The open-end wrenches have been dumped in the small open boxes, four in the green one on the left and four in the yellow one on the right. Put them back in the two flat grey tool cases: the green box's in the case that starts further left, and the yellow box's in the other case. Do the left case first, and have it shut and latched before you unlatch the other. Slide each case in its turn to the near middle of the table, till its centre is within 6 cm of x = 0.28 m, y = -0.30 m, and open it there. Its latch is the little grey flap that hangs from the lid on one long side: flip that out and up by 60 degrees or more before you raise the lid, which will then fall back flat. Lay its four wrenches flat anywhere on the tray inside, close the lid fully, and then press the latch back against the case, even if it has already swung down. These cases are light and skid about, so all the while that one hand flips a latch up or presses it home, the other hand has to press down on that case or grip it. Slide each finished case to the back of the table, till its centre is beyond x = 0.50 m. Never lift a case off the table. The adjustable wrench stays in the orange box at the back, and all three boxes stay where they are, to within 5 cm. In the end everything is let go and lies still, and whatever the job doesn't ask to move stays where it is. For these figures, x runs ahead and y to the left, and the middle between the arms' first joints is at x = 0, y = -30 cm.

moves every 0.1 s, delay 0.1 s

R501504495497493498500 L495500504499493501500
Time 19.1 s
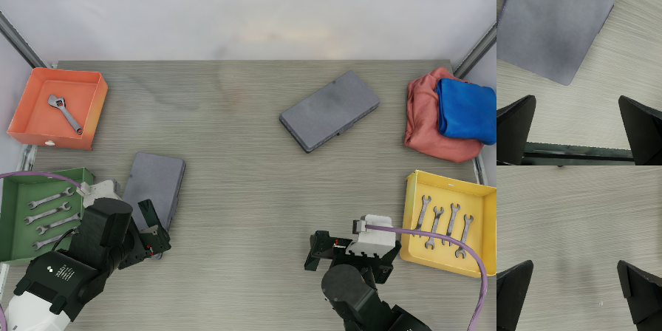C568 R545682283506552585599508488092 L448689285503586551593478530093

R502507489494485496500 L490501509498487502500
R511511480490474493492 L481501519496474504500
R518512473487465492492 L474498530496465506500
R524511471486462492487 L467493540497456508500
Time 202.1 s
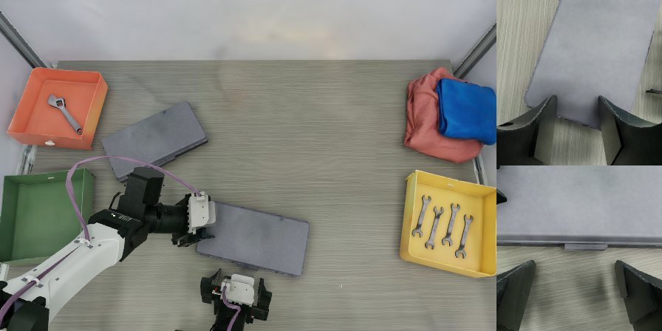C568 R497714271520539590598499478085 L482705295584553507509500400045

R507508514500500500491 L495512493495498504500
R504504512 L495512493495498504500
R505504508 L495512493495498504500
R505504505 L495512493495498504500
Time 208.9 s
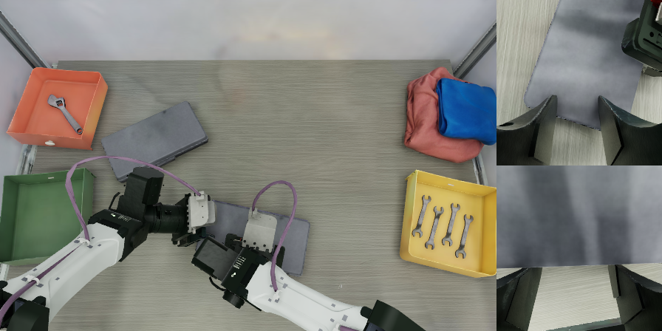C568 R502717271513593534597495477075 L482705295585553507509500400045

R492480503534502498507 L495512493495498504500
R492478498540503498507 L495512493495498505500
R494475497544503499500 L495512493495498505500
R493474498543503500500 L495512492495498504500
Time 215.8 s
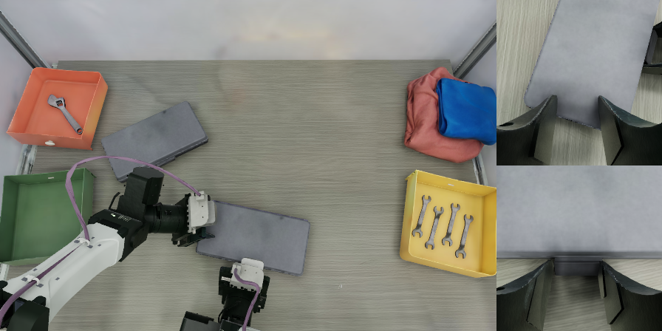C568 R500716274519547586598501478048 L482705295585553507509499400045

R502506491474498501490 L495512493495498505500
R501506490470498502490 L495512493495498505500
R501505489467498503490 L495512493495498505500
R501504488466498503490 L495512493495498505500
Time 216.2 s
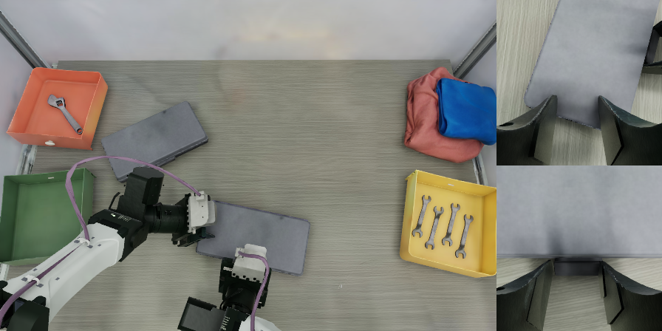C568 R500716273516566573598500478048 L482705295585553507509499400045

R501503488467498503490 L495512493495498505500
R501502488468498503490 L495512493495498505500
R501502489472498503490 L495512493495498505500
R501501490476498503490 L495512493495498505500
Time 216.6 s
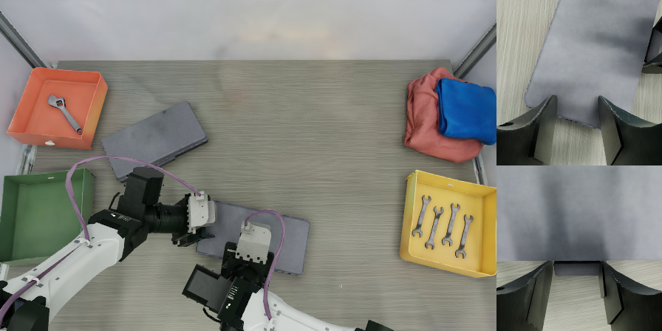C568 R500716273512585551597500477048 L482705295585553507509499400045

R500500492483498502490 L495512493495498505500
R500500494488499501490 L495512493495498505500
R501500495493499499490 L495512493495498505500
R501500495496499498490 L495512493495498505500
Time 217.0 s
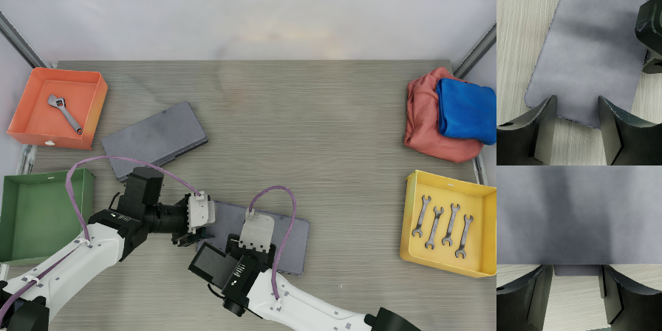C568 R500715273508592539597501477048 L482705295585553507509499400045

R501500495497499498490 L495512493495498505500
R501500495498499498490 L495512493495498505500
R501500495 L495512493495498505500
R501500495 L495512493495498505500
R501500496 L495512493495498505500
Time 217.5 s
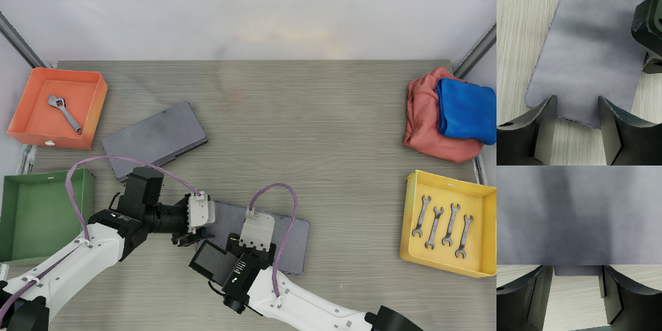C568 R500715273508592538597501477048 L482705295585553507509499400045

R502500497 L495512493495498505500
R502500497 L495512493495498505500
R502500497 L495512493495498505500
R502500497 L495512493495498505500
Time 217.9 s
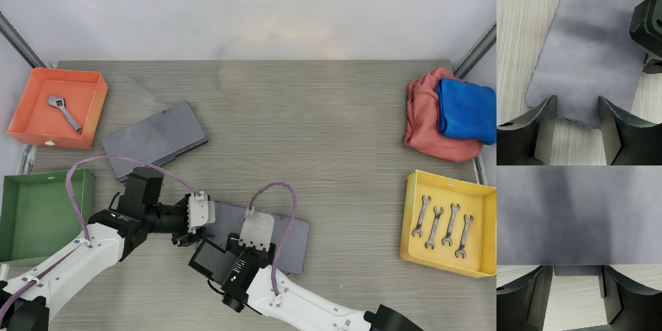C568 R500715272509592537597500477048 L482705295585553507509499400045

R502500498 L495512493495498505500
R502500498 L495512493495498505500
R502500498 L495512493495498505500
R502500498 L495512493495498505500
R502500498 L495512493495498505500
R502500498 L495512493495498505500
R502500498500499499508 L494508491494499505500
R502500498 L492504490492500505500
R502500498 L481492493492500505500
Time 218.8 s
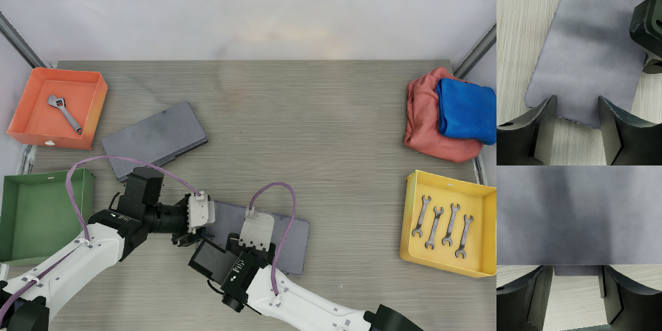C568 R500715272509592537597500477048 L482705295584553507508499400045

R502500499 L470479497492499505500
L452468502493492505500
R499500504 L441457506497485504500
R497494507503501502500 L451448500504475502500
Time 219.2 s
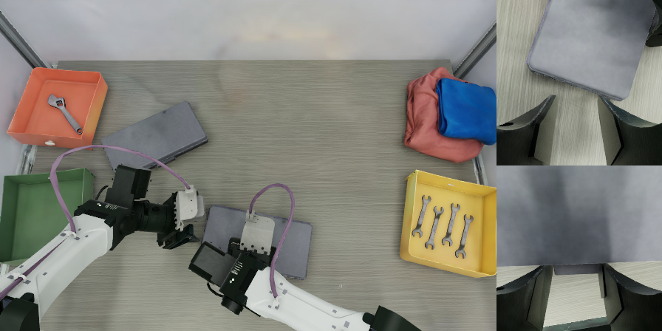C568 R502716269512594533598495479048 L467707293577563504519483403045

R496488509503501502500 L464440495511467502500
R498473510503500502500 L473448483511461502500
R498459513503500501500 L474458479509457502500
R495441524504500504500 L472466483508454502500
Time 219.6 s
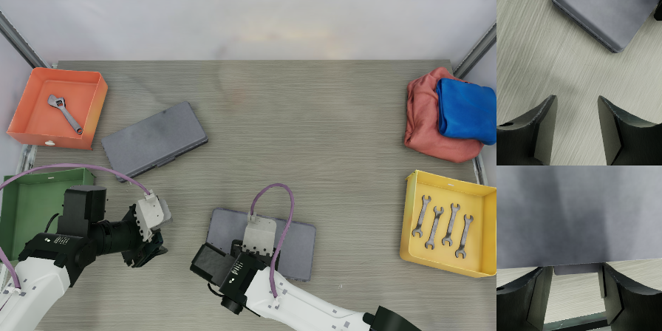C568 R505714267517594529597488480048 L453697284565570531552489415045

R491427534505500507500 L471470483508453503500
R492423546503500509500 L473469484509456502500
R494423554501501511500 L475470482508458502500
R496432562500501511500 L483472488508468500500
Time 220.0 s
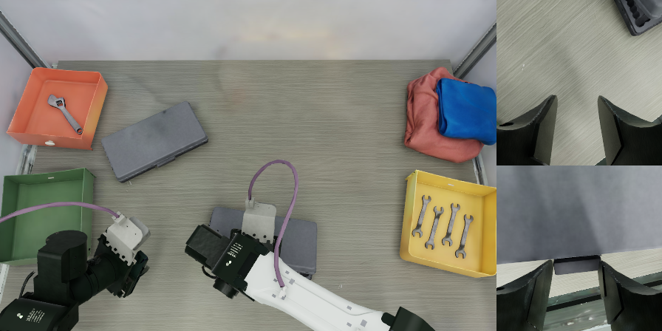C568 R506697273518595525597486482048 L443693275539573556583498444045

R497445566498501511500 L491475493508477498500
R497464568497500510500 L497479501508486496500
R497474570496500510500 L501481506508492495500
R497483569500500509500 L505479510509497494500
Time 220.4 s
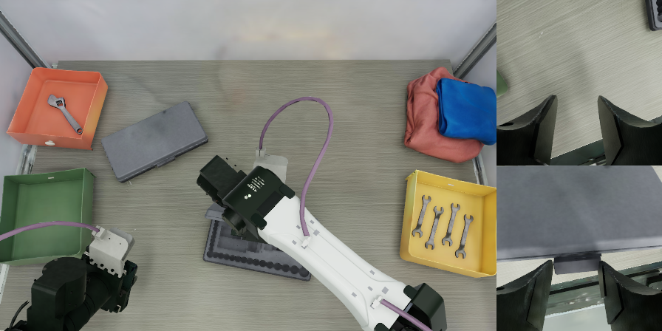C568 R508684290515598516597489480048 L439692270524574562592502461045

R498489569504501509500 L509478512510500494500
R494495557508501509500 L510477513511501494500
R491498548509502509500 L511476513511502494500
R489498534509502508500 L510477513511502494500
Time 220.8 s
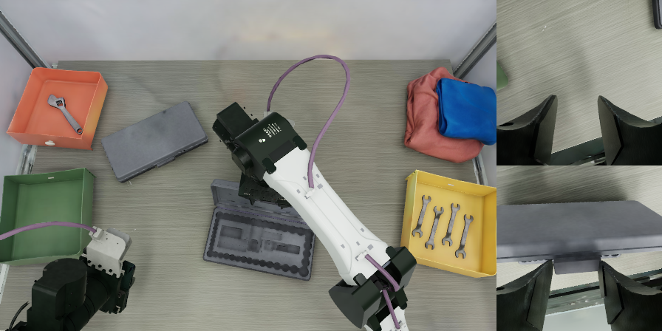C568 R511683306513598514597490480048 L439692270523574563593502463045

R490496526508502508500 L510479513510502495500
R490495518507502507514 L509482512508502496500
R489495517507502507514 L507486509506502497500
R490495518507502507511 L505489506504501497500
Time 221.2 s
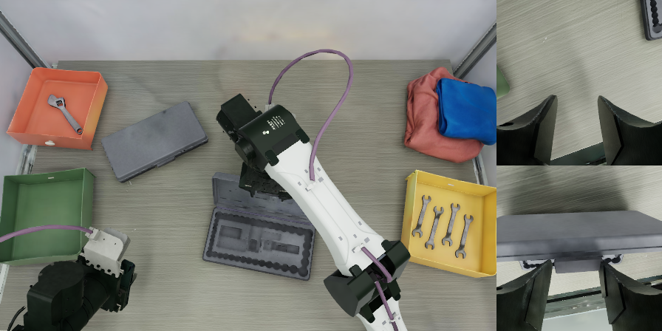C568 R511684307511598514598492480061 L441688272526569567593501462045

R491494518508502506500 L502494504502501498500
R492492518508502506500 L501497501
R491492517508502506500
R491493516508501505500 L498501499
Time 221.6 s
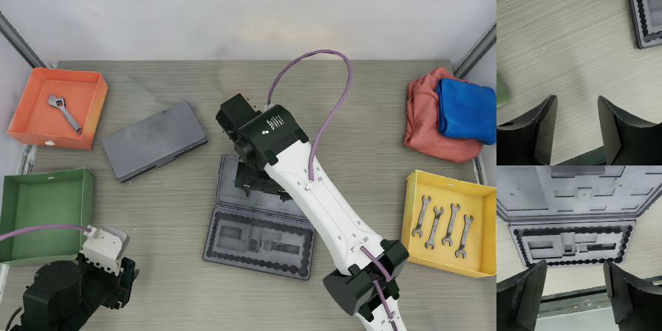C568 R509683308509598516598494480061 L442686273529567569592500461045

R494497513506501504500 L498502499
R497501509503501502500 L498502499
R499501505 L498502499
R502501502 L498502499
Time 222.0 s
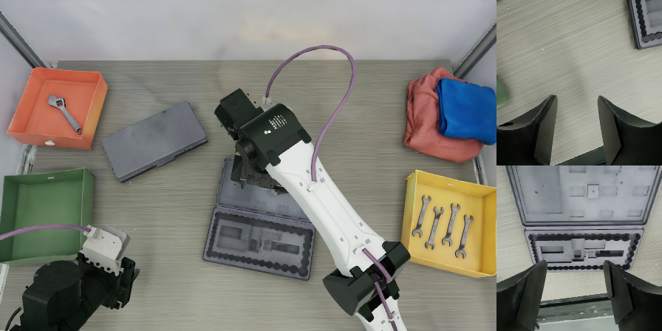C568 R507682311506598521598499480061 L442686273530567569592500461045

R502501501 L498502499
R502501500 L498502499
L498502499
R502500498 L499502499
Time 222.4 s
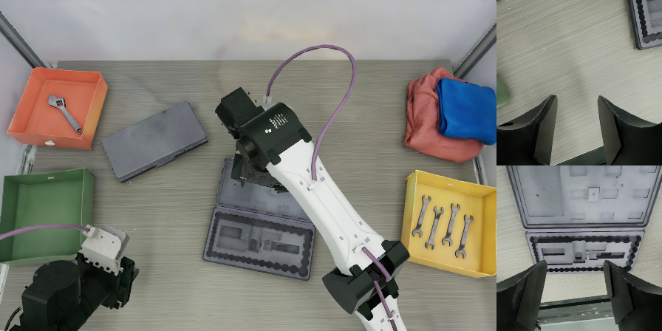C568 R508682312506598521598499479061 L442686273529567569592500461045

R502500498 L499502498
R502500498 L500502498
R502500498 L500502498
R501500498 L500502498
R502500498 L500502499
R501500498
hold
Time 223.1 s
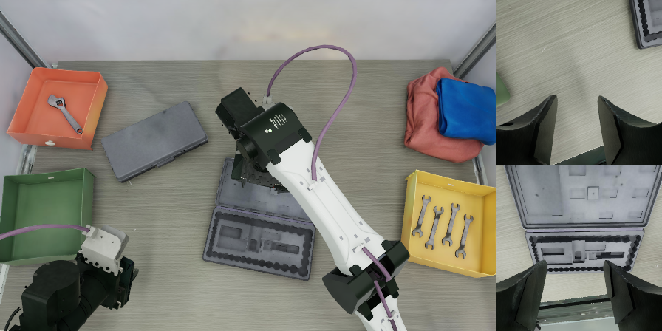C568 R508682312506598521598499479061 L441686273529567568592500461045

hold
hold
hold
hold
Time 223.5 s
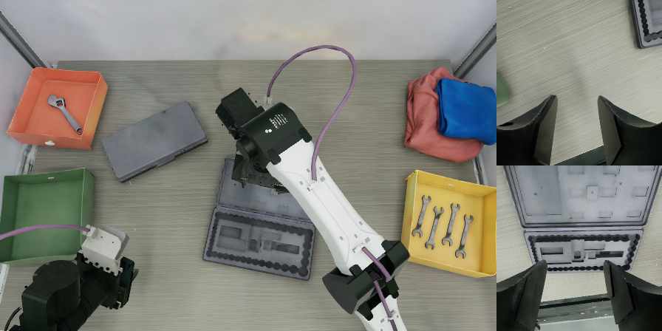C568 R508682311506598520598498479061 L441686273529567568592500461045

R507500505504500501500
R514500509508500502500
R538500508512500502494
R555486514520499505494
R571478516525499506490
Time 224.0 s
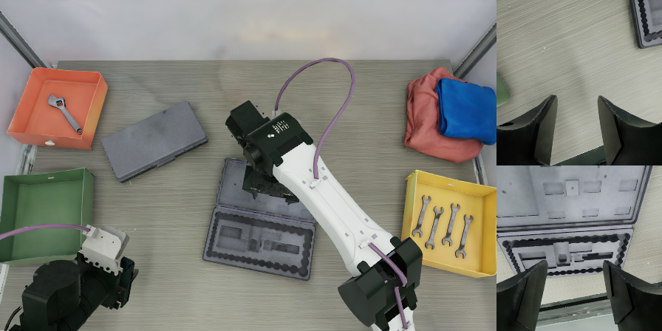C568 R519691306512598514597491477056 L441686273529567568592500461045

R578477519527498506494
R580486518526497504491
R580495515523496501494
R580499513522495499491
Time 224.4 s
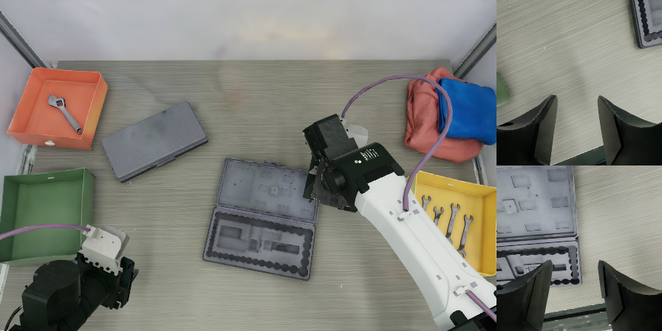C568 R548688304511595530596498472046 L441686273529567568592500461045

R580499513521495499494
R580496513522494499491
R580495513522493499494
R579496513523493499491
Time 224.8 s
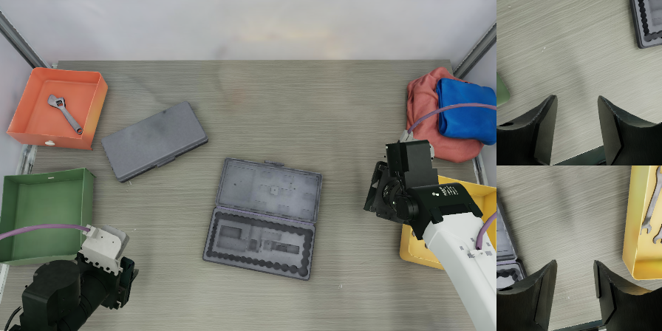C568 R577691301515590541594499467036 L441686273529567568592500461045

R577497513522493498494
R559506513520493498494
R542513514518493497500
R518523514514491497500
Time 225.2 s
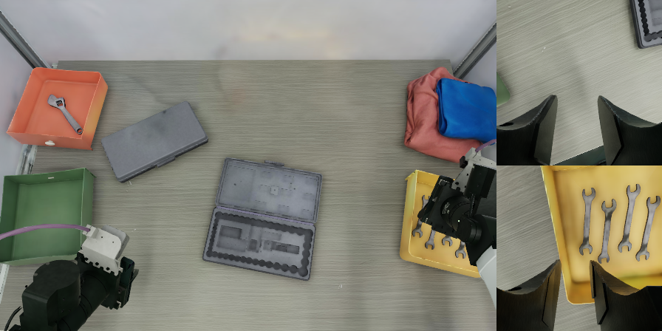C568 R601697297519585549592502462029 L441686273529567568592500461045

R504528514512491498500
R499523514510493499500
R498521511507494500500
R499509512507495499500
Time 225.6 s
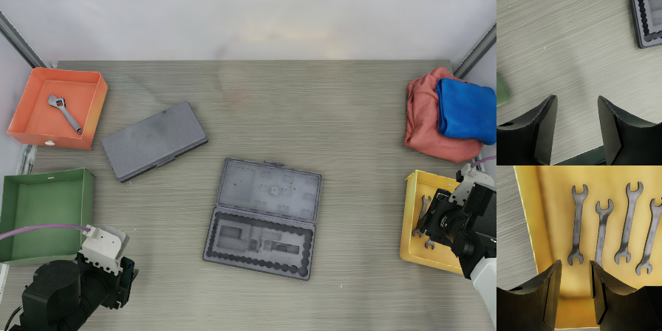C568 R601707295517584551594502466029 L441686273529567568592500461045

R500500514508496499500
R500496514507496499500
R500496513507496499500
R499497511506496500500
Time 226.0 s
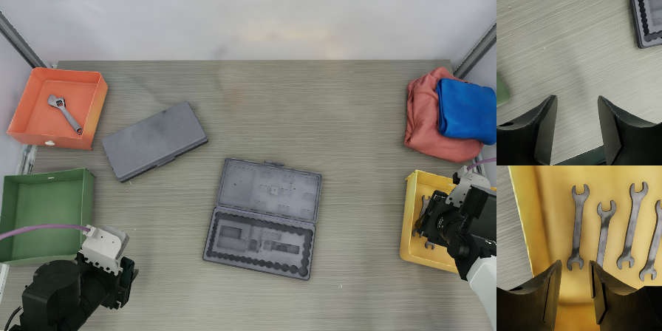C568 R602708296517583553594502466029 L441686273529567568592500461045

R499497511506496500500
R499498509505497500500
R499499506503498500500
R500500503
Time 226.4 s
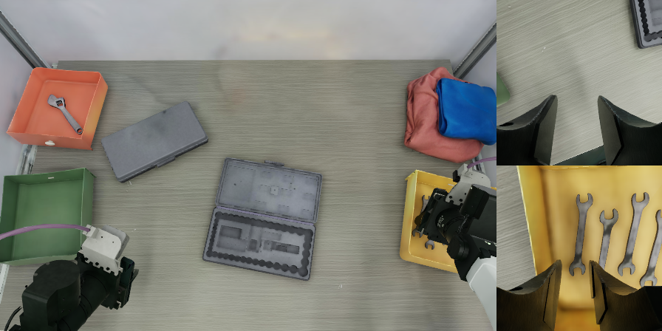C568 R601707299516581557595503469029 L441686273529567568592500461045

hold
hold
hold
hold
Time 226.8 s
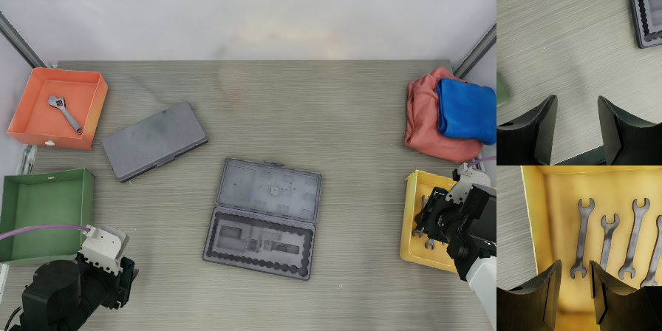C568 R601707299515580558595504470029 L441686273529567568592500461045

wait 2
R501503500
R502505502498501501500
R505511505496501501500
R508514510495502502500
R510514515495502501500
R511509521497501501500
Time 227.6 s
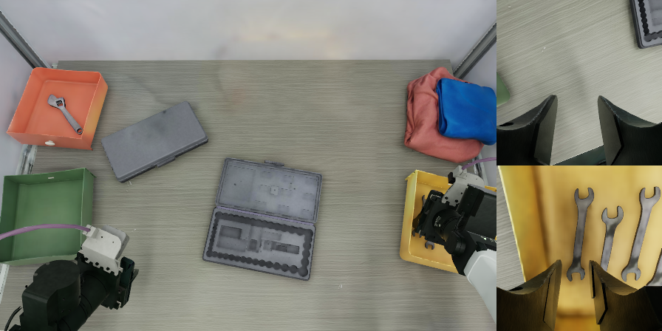C568 R602715298513585550595504468029 L441686273529567568592500461045

R509502520
R507499515500501500500
R503501508
R502503506
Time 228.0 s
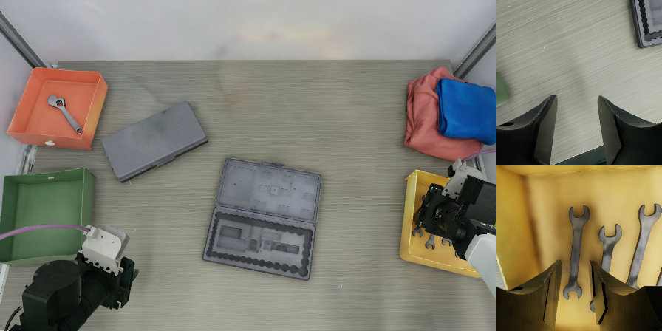C568 R604716302513586550595504468029 L441686273529567568592500461045

R501504504
R501504503498500500500
R501504502
R501504501
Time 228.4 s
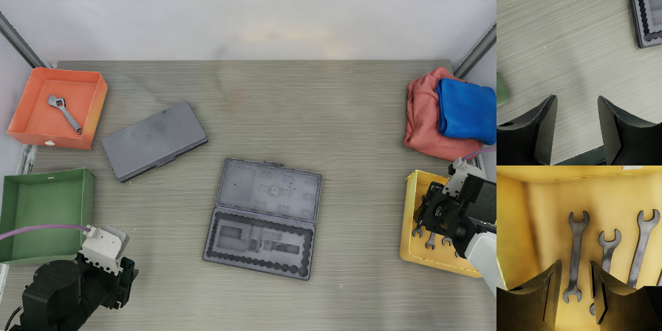C568 R605716303513585550595504468029 L441686273529567568592500461045

R500504500
R500504500
R500504499
R500504499
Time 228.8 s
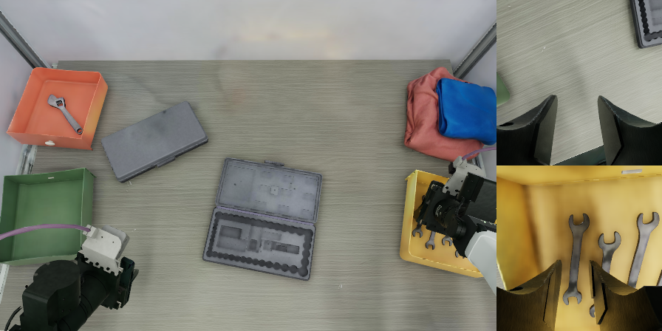C568 R605716304513585551595504468029 L441686273529567568592500461045

R499504497
R499504496
R498504495
R498504495
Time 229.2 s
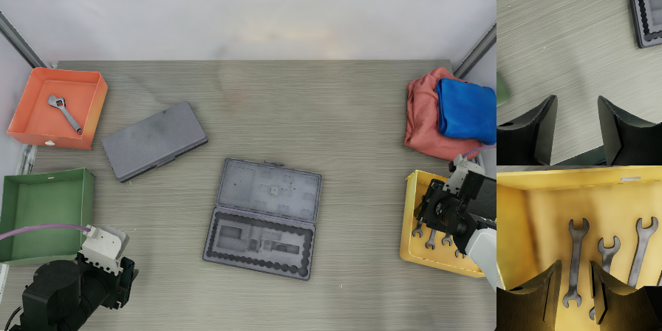C568 R605716305513585550595504468029 L441686273529567568592500461045

R498504495
R498504495
R498504495
R498501495
R498499495499500500500
R497494495500500500500
R496490495501500499500
R495490495
R494489496502499499500
R496490496
R496490496
R496490496
R496490496
R496491496501500500500
R497493497
R498497502500500500500
R499503503
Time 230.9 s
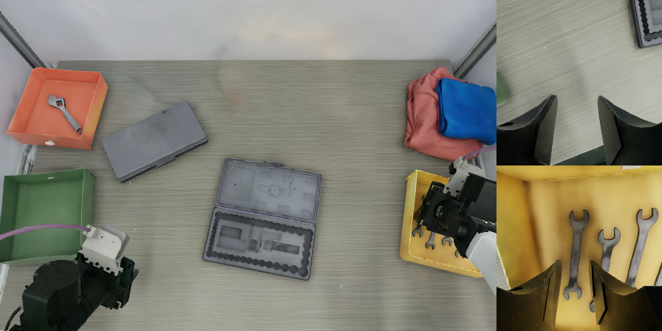C568 R604715303513586550595504468029 L441686273529567568592500461045

R499506503499500500500
R500508504499499500500
R500508504
R500509504498500501500
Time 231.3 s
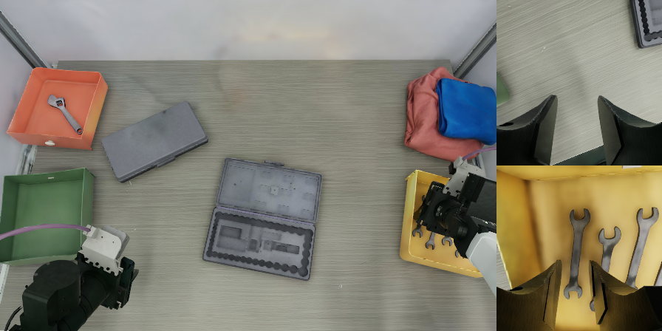C568 R604715302513586549595504468029 L441686273529567568592500461045

R500507504
R500505505
R500504505
R500504505
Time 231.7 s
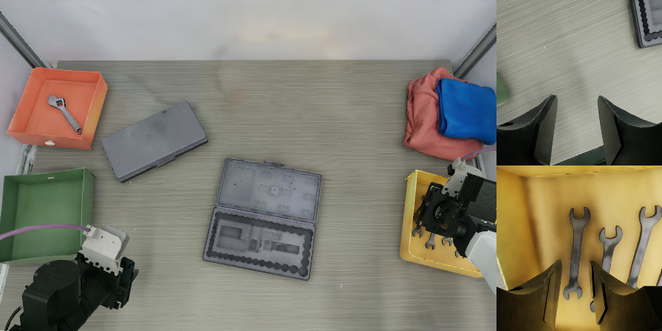C568 R604716302513586549595504468029 L441686273529567568592500461045

R500504505
R500504504
R500504502
R499504500
